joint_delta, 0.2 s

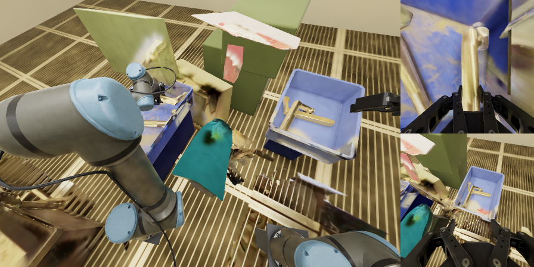R joints -73 -54 -110 -78 82 16, 376 -367 437, 49 -1 -87, -1 -100 0, 87. L joints -67 -111 -109 -30 83 -56, 651 400 106, 37 4 -93, 91 -22 36, 42. Camera 78 2 767, 47 16 -87, 17 -98 -9

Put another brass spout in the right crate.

L490606492390531391459
